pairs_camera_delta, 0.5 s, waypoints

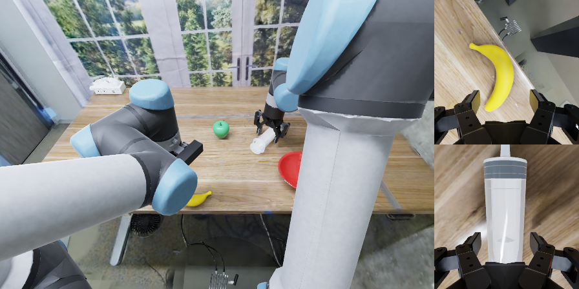R 203 -33 840, -5 74 67, 76 46 -46, 65. L -120 99 605, 2 68 73, -58 60 -55, 66. Camera 628, -2 -68 -73

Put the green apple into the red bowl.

R: position x=-17 y=-49 z=-48 rotation rx=+0.7 ry=+0.4 rz=-0.4 grip=+19 | L: position x=+0 y=+0 z=+0
